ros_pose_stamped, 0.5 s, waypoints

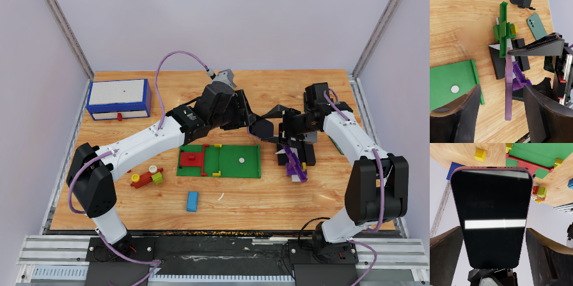R 335 -138 183, 27 62 -73, -95 6 -31, 70. L 333 -73 241, 65 -55 -52, -25 -80 55, 45. Camera -196 -4 958, 52 2 -85, 1 -100 -2
right_pose: {position: {x: 0.3346, y: -0.1383, z: 0.1828}, orientation: {x: -0.676, y: 0.640, z: 0.124, w: 0.344}}
right_gripper: {position: 0.0698}
left_pose: {position: {x: 0.3331, y: -0.0726, z: 0.2412}, orientation: {x: 0.872, y: -0.006, z: 0.375, w: 0.315}}
left_gripper: {position: 0.0453}

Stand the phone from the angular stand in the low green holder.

right_pose: {position: {x: 0.3346, y: -0.1382, z: 0.1829}, orientation: {x: -0.676, y: 0.640, z: 0.124, w: 0.344}}
right_gripper: {position: 0.0296}
left_pose: {position: {x: 0.3436, y: -0.0904, z: 0.2364}, orientation: {x: 0.864, y: -0.009, z: 0.381, w: 0.330}}
left_gripper: {position: 0.0444}
